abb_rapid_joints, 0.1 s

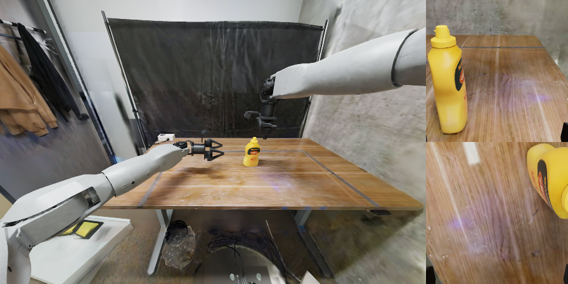R joints 43 -161 -31 68 -62 -32 78, 710 -188 260, 1 0 -100, 98 -22 1, 89. L joints 76 42 -80 -75 78 -2 55, 708 22 168, 4 -100 -3, -100 -4 -1, 89. Torso joints -450. Base. Camera 149 60 483, 90 1 -44, 1 -100 0
T_ROB_R: MoveAbsJ [42.9,-161.2,-31.1,68.0,-61.5,-32.1,78.2], vmax, fine, tool0;
T_ROB_R: g_MoveTo 89.0;
T_ROB_L: MoveAbsJ [76.3,41.9,-80.5,-75.4,78.2,-1.8,55.0], vmax, fine, tool0;
T_ROB_L: g_MoveTo 89.1;
Set_torso [-450.0];
Set_base [0.0,0.0,0.0];

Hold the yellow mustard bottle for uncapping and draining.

T_ROB_L: g_MoveTo 89.8;
Set_base [10.2,0.8,0.0];
